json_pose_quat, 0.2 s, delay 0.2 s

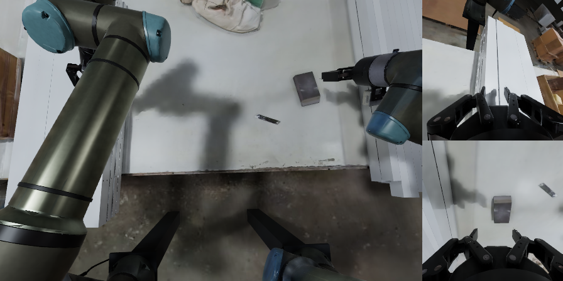R 650 -389 134, 41 7 -91, -18 98 0, 87. L 586 360 153, -44 39 -81, 4 91 41, 50. Camera 354 37 758, 14 -2 -99, -3 -100 2
{"right": {"position": [0.650, -0.389, 0.134], "rotation": [0.214, -0.086, 0.973, 0.018], "gripper": 0.087}, "left": {"position": [0.586, 0.360, 0.153], "rotation": [0.224, 0.029, -0.951, -0.211], "gripper": 0.050}}

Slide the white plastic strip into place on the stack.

{"right": {"gripper": 0.088}, "left": {"position": [0.586, 0.359, 0.171], "rotation": [0.228, 0.014, -0.962, -0.151], "gripper": 0.088}}
